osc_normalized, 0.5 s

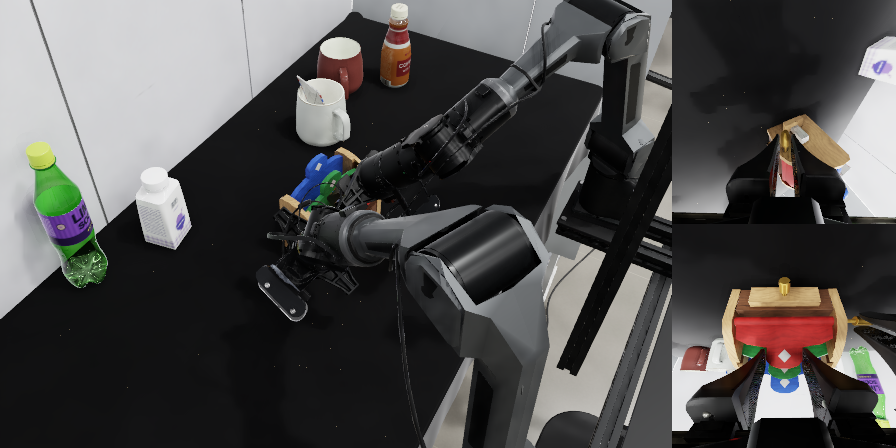R 335 -16 98, 66 -11 -75, 15 99 -1, 44. L 338 91 59, 40 -45 -80, 86 -12 50, 12. Camera -2 635 787, 33 -61 -72, -88 -48 0

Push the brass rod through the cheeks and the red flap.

[0.000, 0.000, 0.000, 0.000, 0.000, 0.000, 0.20, 0.003, -0.002, 0.005, 0.001, 0.000, 0.000, 0.83]
